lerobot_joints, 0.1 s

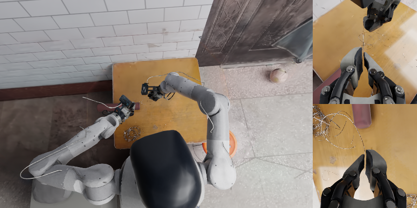R joints 11 -83 -57 -66 19 -38 17, 478 18 143, -4 57 -82, 97 -16 -16, 1. L joints 54 -22 -20 -123 29 7 -12, 411 120 230, 61 -64 -47, -72 -69 0, 1. Camera 55 3 1327, 30 -2 -95, -9 -100 -1
{"right_j1.pos": 11.3, "right_j2.pos": -82.9, "right_j3.pos": -56.6, "right_j4.pos": -65.7, "right_j5.pos": 19.3, "right_j6.pos": -38.4, "right_j7.pos": 16.7, "right_grip.pos": 1, "left_j1.pos": 53.9, "left_j2.pos": -21.8, "left_j3.pos": -20.3, "left_j4.pos": -122.9, "left_j5.pos": 29.3, "left_j6.pos": 7.3, "left_j7.pos": -11.5, "left_grip.pos": 1}

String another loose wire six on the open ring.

{"right_j1.pos": 11.8, "right_j2.pos": -81.9, "right_j3.pos": -56.7, "right_j4.pos": -66.6, "right_j5.pos": 18.7, "right_j6.pos": -38.6, "right_j7.pos": 16.5, "right_grip.pos": 13, "left_j1.pos": 53.9, "left_j2.pos": -21.8, "left_j3.pos": -20.3, "left_j4.pos": -122.9, "left_j5.pos": 29.3, "left_j6.pos": 7.3, "left_j7.pos": -11.5, "left_grip.pos": 0}
